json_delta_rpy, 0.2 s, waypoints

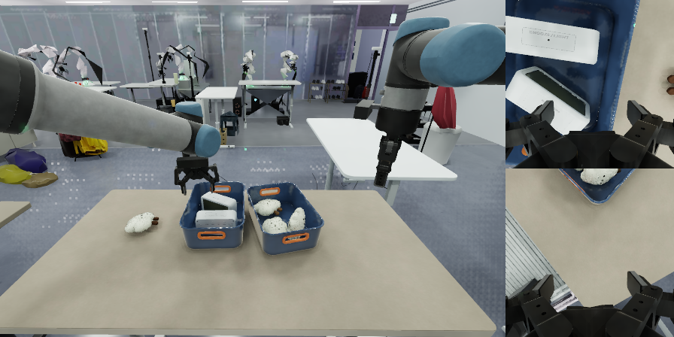R 397 -332 307, 0 0 -100, 85 -53 0, 85. L 621 152 125, 0 0 -100, -16 99 0, 85. Camera -78 -36 558, 90 0 -44, 0 -100 0

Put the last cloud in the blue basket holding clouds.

{"right": {"position": {"x": 0.1, "y": 0.0, "z": -0.2}, "grip": 0.99}, "left": {"position": {"x": 5.4, "y": 122.9, "z": -8.7}, "rotation": {"roll": 0.1, "pitch": -0.1, "yaw": -0.2}}}
